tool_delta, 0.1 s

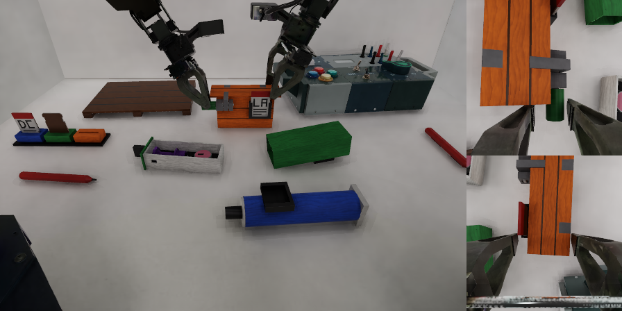R 82 233 561, -42 91 -3, -3 2 100, 67. L -62 255 536, 50 84 -22, 2 -26 -97, 29. Camera 324, -1 60 80, 100 1 0

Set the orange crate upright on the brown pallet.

R491506461497500501501 L477500488500500500501
